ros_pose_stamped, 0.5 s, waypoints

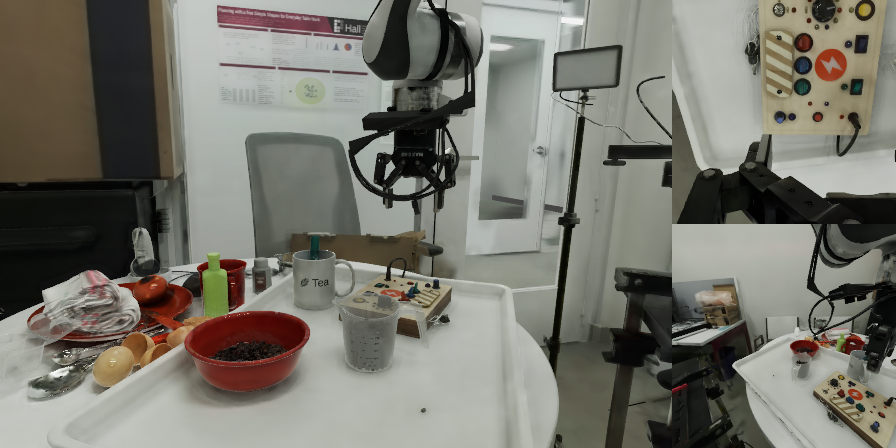R 517 -274 190, 0 0 -100, 100 -9 0, 84. Camera 341 487 307, 39 -90 -18, -92 -40 1
pose: {position: {x: 0.5175, y: -0.2740, z: 0.1899}, orientation: {x: -0.739, y: -0.673, z: -0.001, w: 0.000}}
gripper: {position: 0.0836}

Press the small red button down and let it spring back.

pose: {position: {x: 0.5195, y: -0.2762, z: 0.1872}, orientation: {x: -0.736, y: -0.677, z: 0.000, w: 0.004}}
